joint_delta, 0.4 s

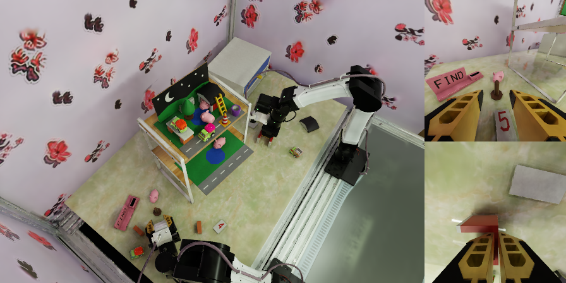R joints 18 98 59 -42 1 5, 308 -207 34, 15 4 -99, 22 -98 -1, 5. L joints 24 128 37 82 56 6, 427 350 58, 85 -51 -9, -51 -86 1, 44. Camera 119 448 1024, 31 -42 -86, -81 -59 0

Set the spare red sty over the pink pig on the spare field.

R577469520439562902495 L500500500500500500499
